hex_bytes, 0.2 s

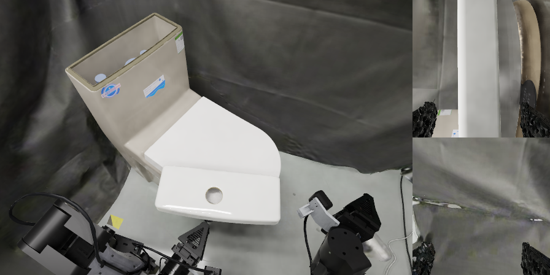R 368 578 156, 65 15 74, 9 -99 12, 70. L 8 689 118, 59 1 80, 3 100 -3, 68. Camera 1156, 2 86 50, 100 -2 0

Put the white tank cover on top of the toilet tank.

8008008008008008004117A780289A8157CE7F6460
